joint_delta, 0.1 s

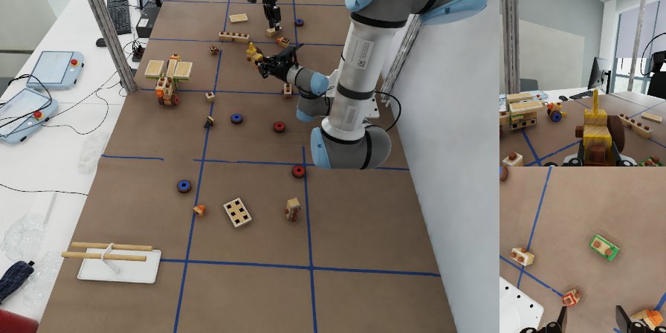R joints 40 -83 116 -76 134 43, 327 -270 164, -22 28 -93, 35 -87 -34, 65. L joints -8 -124 -77 -190 -47 -18, 388 0 179, 73 -67 -15, -67 -74 7, 31. Camera 385 1124 1007, 2 -57 -82, -100 -4 0

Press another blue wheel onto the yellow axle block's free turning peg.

R477350564544435343501 L461484513490340784469
